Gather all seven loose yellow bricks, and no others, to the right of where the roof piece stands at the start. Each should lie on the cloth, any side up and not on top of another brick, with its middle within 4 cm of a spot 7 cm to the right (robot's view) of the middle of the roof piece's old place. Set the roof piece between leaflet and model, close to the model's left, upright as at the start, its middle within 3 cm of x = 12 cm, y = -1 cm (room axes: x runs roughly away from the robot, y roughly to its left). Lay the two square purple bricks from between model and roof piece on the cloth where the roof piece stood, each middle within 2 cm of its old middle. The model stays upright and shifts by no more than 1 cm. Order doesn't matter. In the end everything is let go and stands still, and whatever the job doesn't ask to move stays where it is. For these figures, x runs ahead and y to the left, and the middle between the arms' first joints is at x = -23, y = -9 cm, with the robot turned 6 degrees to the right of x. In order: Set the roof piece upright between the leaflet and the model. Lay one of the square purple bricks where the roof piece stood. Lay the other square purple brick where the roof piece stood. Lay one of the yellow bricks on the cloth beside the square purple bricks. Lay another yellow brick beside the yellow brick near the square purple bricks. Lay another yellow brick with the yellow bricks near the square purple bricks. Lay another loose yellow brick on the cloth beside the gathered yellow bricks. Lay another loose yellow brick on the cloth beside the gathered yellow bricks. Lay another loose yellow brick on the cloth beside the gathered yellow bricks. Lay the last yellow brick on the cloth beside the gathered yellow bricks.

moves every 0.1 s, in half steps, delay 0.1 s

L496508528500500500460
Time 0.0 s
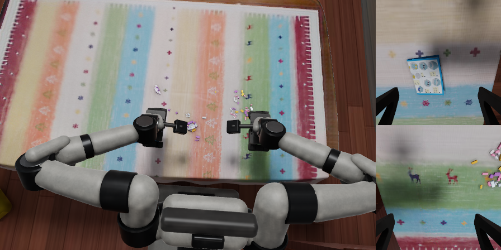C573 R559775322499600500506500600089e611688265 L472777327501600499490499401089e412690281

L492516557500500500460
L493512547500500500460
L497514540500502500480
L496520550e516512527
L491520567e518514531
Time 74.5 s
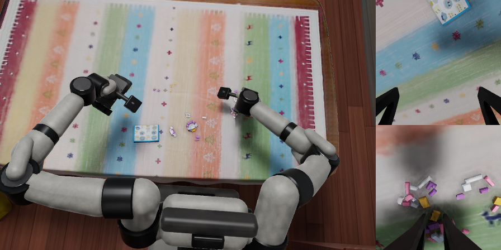C573 R555804357500600499538501593019e592723290 L438762351500600500447500415089e410677271

R498504500
R500504500
R500506500
R500506500
R500504498
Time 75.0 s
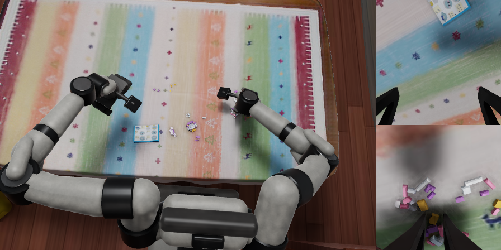C573 R555805357500600499538501593019e592724290 L438762351500600500447500415089e410677271

R500502500
R500502500500500500495
R500502500500500500495
R498500498500500500494
R500500498500500500495
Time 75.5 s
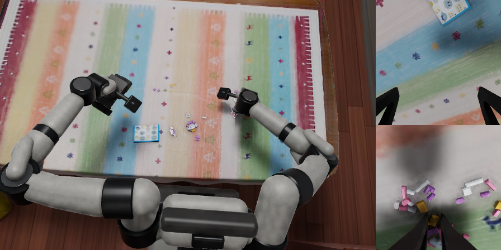C573 R555806358500600499538501593013e592724290 L438762351500600500447500415089e410677271

R500502498500500500495
R500502498500500500495
R500500498500500500495
R500502498500500500495
R500492502500500500507
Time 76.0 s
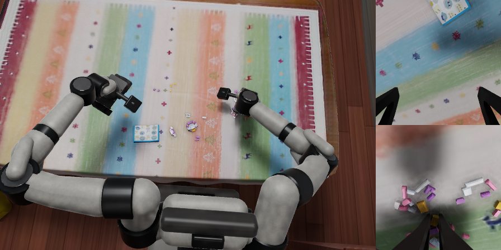C573 R555806358500600499538501593009e592724290 L438762351500600500447500415089e410677271

R504482504
R502464504
R500450502
R500464498
R504486496
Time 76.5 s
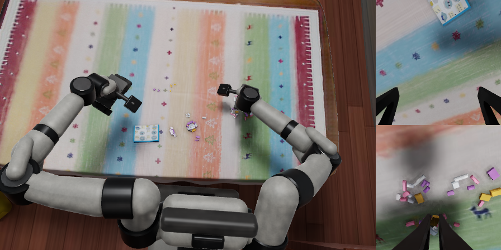C573 R555799360499600501537499593009e593721291 L438762351500600500447500415089e410677271

R501502490
R501502490
R501502490
R501502492
R500502494
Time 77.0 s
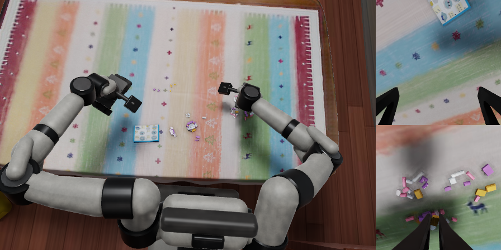C573 R555798360500600501538499593009e593720291 L438762351500600500447500415089e410677271

R498500496
hold
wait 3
R473494510502492500500
R443490520504484502500
R440488526506482502500
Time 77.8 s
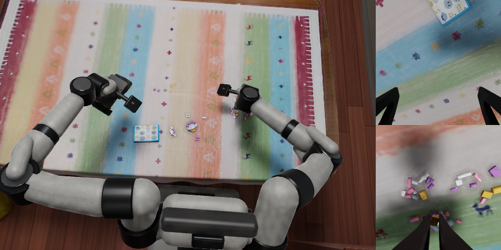C573 R553799359500600500536501593009e592720291 L438762351500600500447500415089e410677271

R440488534508484501500
R440496532506484500500
R428498533506482500500
R448494524504486502500
R450492526504488502500
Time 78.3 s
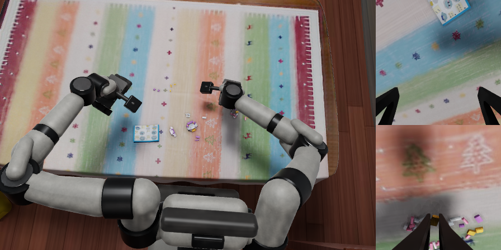C573 R537798364498600503523497597009e584721297 L438762351500600500447500415089e410677271

R446496530506486500500
R426498531506482500500
R443494520504486502500
R452494524506488500500
R446498530506486498500
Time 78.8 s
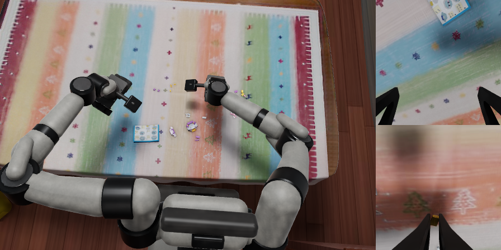C573 R524797369497600506513495599009e574721302 L438762351500600500447500415089e410677271

R424498532506482500500
R441492520504486502500
R449492522504488502500
R446498528506486500500
R428498531506484502500
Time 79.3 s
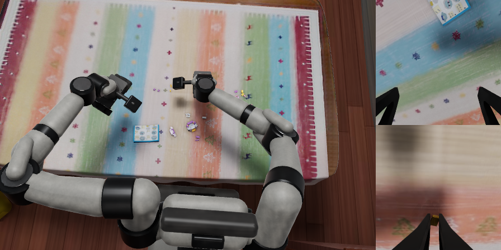C573 R512798375498600508502492600009e565722306 L438762351500600500447500415089e410677271

R441492520504488502500
R447496522504488502500
R444504528506484500500
R440504528506484502500
R433510519506480504500
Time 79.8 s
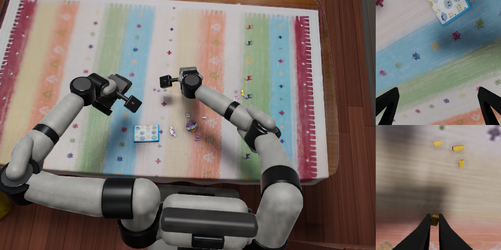C573 R499799380497599510490489599009e552721308 L438762351500600500447500415089e410677271

R443522522508476503500
R467530514504486502500
R484530505
R490516505
R492508503
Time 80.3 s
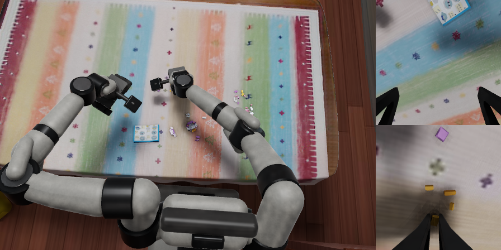C573 R491805383495599512479487597009e542722308 L438762351500600500447500415089e410677271

R494500504504498502514
R496498504502498502506
R496498504
R498500504
R498498504
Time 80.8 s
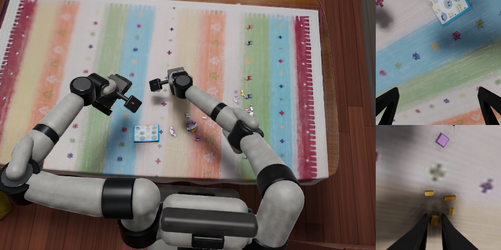C573 R490805383494599513479486597015e542723308 L438762351500600500447500415089e410677271

hold
hold
R503490508
R505480512
R516464505
R528450498
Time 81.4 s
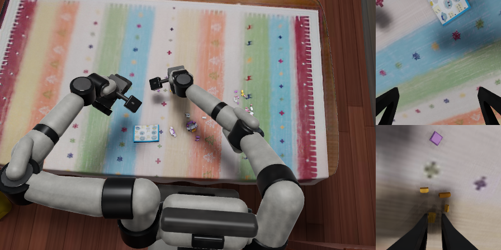C573 R490803384493599514478485596015e542722308 L438762351500600500447500415089e410677271

R528468498
R518492499
R504502496
R502504494
R502502494
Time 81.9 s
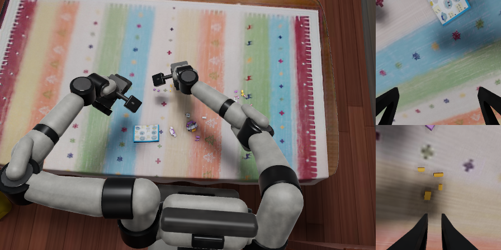C573 R493797385493599515478484596015e548720309 L438762351500600500447500415089e410677271

R500502494
R502502494
hold
hold
hold
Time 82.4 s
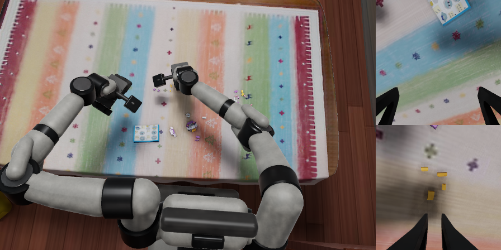C573 R494797384493599514478485596015e549720309 L438762351500600500447500415089e410677271

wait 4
R518500499502484496510
R538500497501468492510
R564500499501462492506
R581498504503462492500
R584498502503462492500
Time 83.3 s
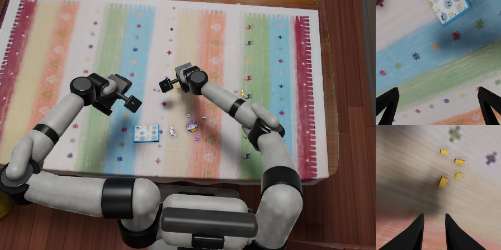C573 R501797383494599513458486589024e557718308 L438762351500600500447500415089e410677271

R582498500503462492500
R548496502502478494500
R546496505504476494500
R554496500504464494500
R550496504504476496500
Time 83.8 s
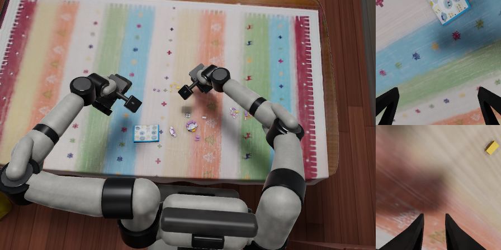C573 R515797381496599512433489574024e568714307 L438762351500600500447500415089e410677271

R561498506504480494500
R562498501504466494500
R544496505504476496500
R563500507502480494500
R566498501502468494500
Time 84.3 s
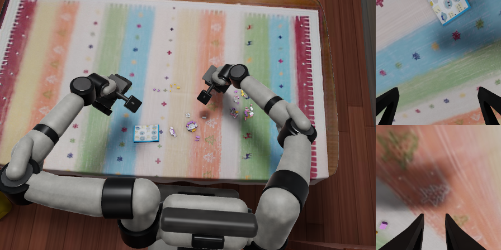C573 R529798380499599512418492556024e574710305 L438762351500600500447500415089e410677271

R544496503504478496500
R557494508504480496500
R562496503504468494500
R544494505502478496500
R547494507502482496500
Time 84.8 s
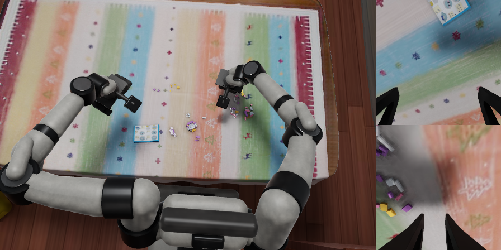C573 R542798379501599513406496534024e577708304 L438762351500600500447500415089e410677271

R544494503502474498500
R546496503502476496500
R538496501502478496500
R532496502502480498500
R526496502500484498500
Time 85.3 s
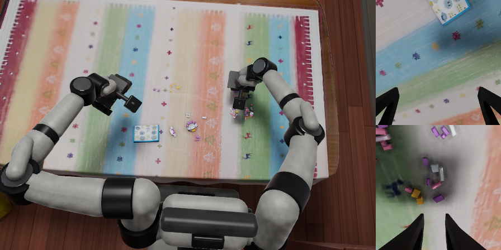C573 R552798379502599514401500515024e577706304 L438762351500600500447500415089e410677271

R524498502500486498500
R516498501500488498500
R502500502500494500500
R498506502
R496508502
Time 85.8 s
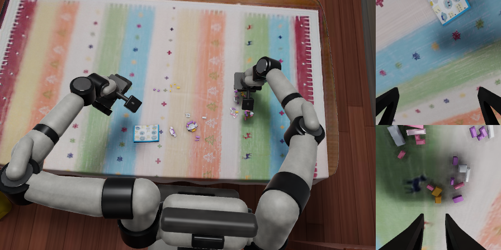C573 R557798379503599515400502506024e577706304 L438762351500600500447500415089e410677271

R496510500
R496512498
R496508500
R498504502
hold
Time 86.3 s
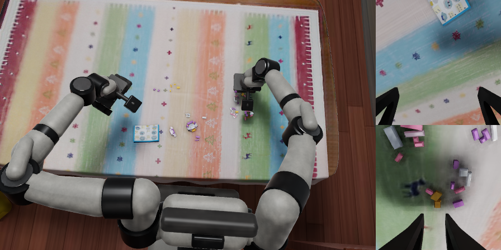C573 R557800379503599515400502505024e576707305 L438762351500600500447500415089e410677271

hold
R496500500
hold
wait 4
R498502504506502502495
R496504506512502501495
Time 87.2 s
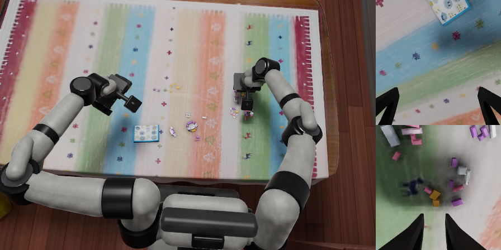C573 R556800380502599516400501506023e576707305 L438762351500600500447500415089e410677271

R498506500508502499500
R506512494
R506514498
R502516498
R504518498
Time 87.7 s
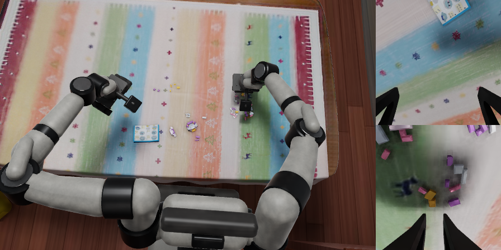C573 R556802380502598520400501507019e578708304 L438762351500600500447500415089e410677271

R498516500
R498512502
R498508502
R498504502
R500504502
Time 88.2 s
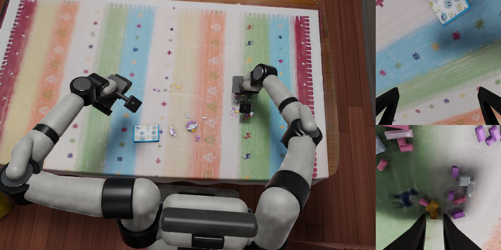C573 R556805380503598519400501507019e577710304 L438762351500600500447500415089e410677271

R500502502502500500495
R500502502502500500495
R502502500500500500494
R502502500500500500495
R502502500500500498495
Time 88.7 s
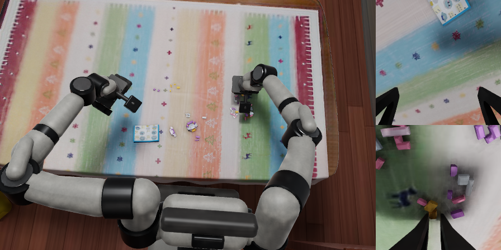C573 R556805380502598520400501507011e577710304 L438762351500600500447500415089e410677271

R504502500500500498495
R502502498500500500495
R502502498500500500495
R502502500500500500495
R500490506500500500507
R507482510
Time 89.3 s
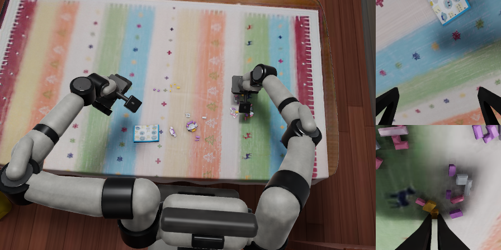C573 R555805380502598520400501506006e577710304 L438762351500600500447500415089e410677271

R507464510
R498448506
R494460504
R504482500
R504500494
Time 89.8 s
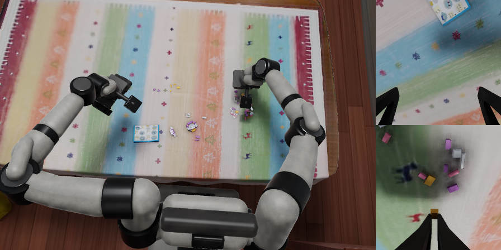C573 R556798383501598521400500507006e578707304 L438762351500600500447500415089e410677271

R500500494
R498500494
R498500494
R498500496
hold
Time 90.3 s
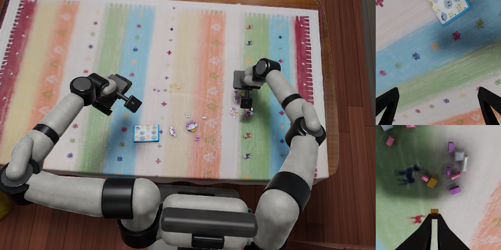C573 R556798382502598521400500507006e578707304 L438762351500600500447500415089e410677271

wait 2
R470494498498512502500
R440490496496524504500
R440490502498522504500
R436494503498520504500
R432498501498524504500
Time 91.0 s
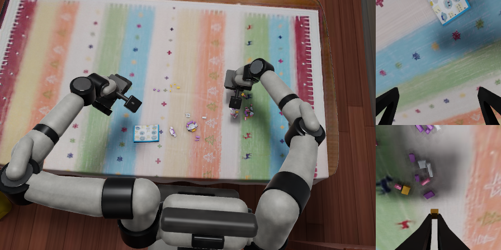C573 R547797381503599517402499521006e578707304 L438762351500600500447500415089e410677271

R420498498498522504500
R444500498498512504500
R448502498498514504500
R440500500498522502500
R421500496496524504500
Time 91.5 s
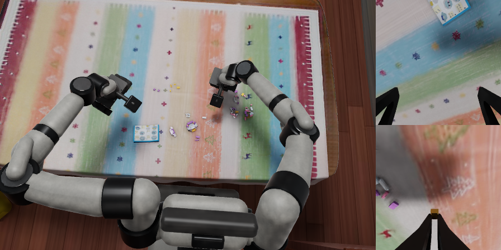C573 R534797380503599514407498538006e574709305 L438762351500600500447500415089e410677271

R437500495498512506500
R444500498498514504500
R442502500496522502500
R421502496496524506500
R442500498498514506500
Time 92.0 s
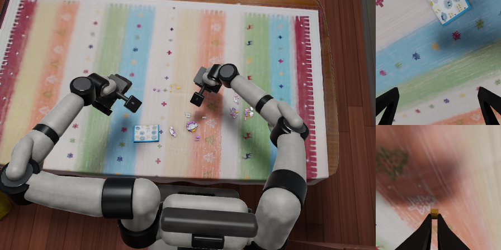C573 R518797379503599511415497552006e568712307 L438762351500600500447500415089e410677271

R448500500498516504500
R438500501496522502500
R419500496496526506500
R440496496498514506500
R450502500498518504500
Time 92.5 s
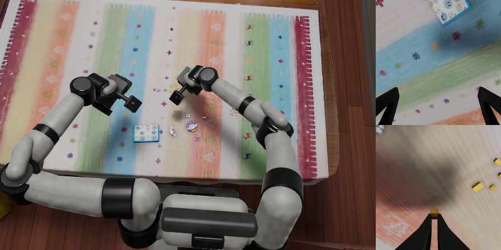C573 R503797378501600508424495565006e559716309 L438762351500600500447500415089e410677271

R444508502496528504500
R436508497496524504500
R433514495496526506500
R448526502494536506500
R470534500496524504500
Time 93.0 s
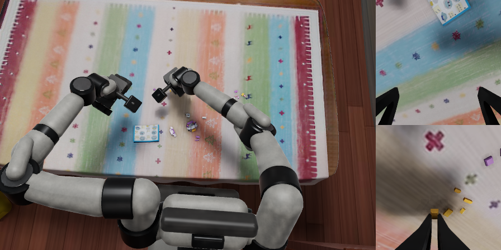C573 R490800377499600505440496580006e549719309 L438762351500600500447500415089e410677271

R484532499500506502500
R494516504
R498508506
R496502506502502502514
R498500504500502502506
